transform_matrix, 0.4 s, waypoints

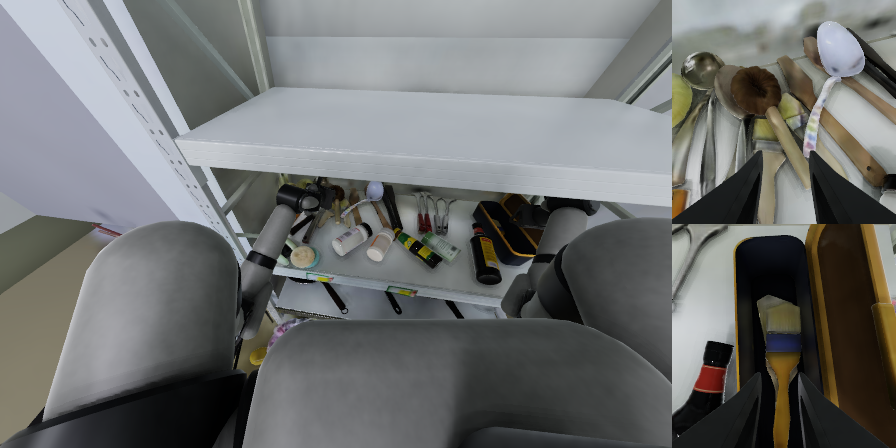R 519 -564 114, 61 -12 -79, -18 -98 1, 27. L 625 79 141, 75 -38 -54, -46 -89 -1, 34. Base. Camera 65 59 563, 70 -1 -72, -1 -100 0
right matrix: 0.773 -0.184 0.607 0.519 -0.140 -0.983 -0.119 -0.564 0.619 0.007 -0.785 0.114; gripper: 0.027
left matrix: 0.476 -0.456 0.752 0.625 -0.251 -0.890 -0.381 0.079 0.843 -0.007 -0.538 0.141; gripper: 0.034
base: 0.000 0.000 0.000

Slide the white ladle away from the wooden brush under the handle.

right matrix: 0.774 -0.187 0.605 0.520 -0.133 -0.982 -0.133 -0.563 0.619 0.022 -0.785 0.114; gripper: 0.028
left matrix: 0.485 -0.539 0.689 0.654 -0.324 -0.842 -0.431 0.043 0.812 -0.015 -0.583 0.132
